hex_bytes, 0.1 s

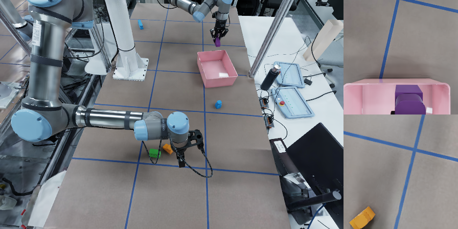R 35 828 324, 5 100 0, 15 -1 -99, 88. L 346 807 1245, 0 100 0, 99 0 13, 32. Camera 1021, 0 83 56, 100 0 0

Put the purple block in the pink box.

8008008008008008000007DA80483D800800800FFE
